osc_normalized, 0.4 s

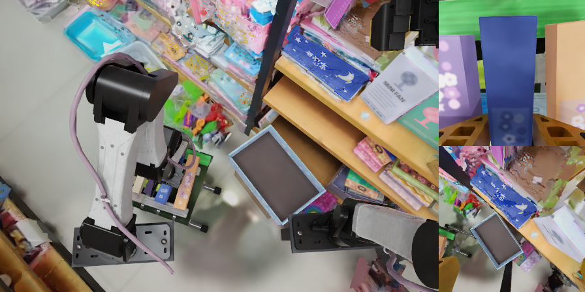R 273 -279 308, 45 -2 -89, -2 -100 1, 94. L 191 156 -192, 13 -6 -99, -41 -91 0, 29. Camera -2 27 704, 28 -2 -96, -6 -100 0

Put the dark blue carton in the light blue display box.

[0.000, 0.000, 0.000, 0.000, 0.000, 0.000, -1.00, 0.019, -0.091, 0.252, -0.014, -0.034, -0.010, 0.47]
